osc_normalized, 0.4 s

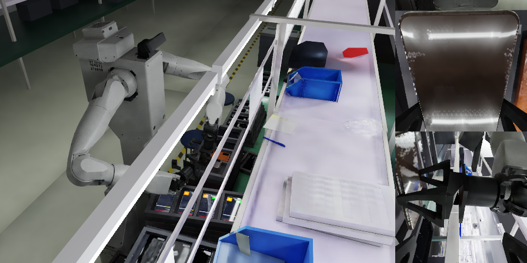R 426 -141 477, 19 98 0, 0 0 100, 89. L 426 -24 396, -11 0 -99, -3 100 0, 78. Camera 921 -1433 1603, -30 77 -56, 93 36 0

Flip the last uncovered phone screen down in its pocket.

[0.000, 0.000, 0.000, 0.000, 0.000, 0.000, -1.00, 0.033, -0.005, -0.029, 0.000, 0.000, 0.000, -0.42]
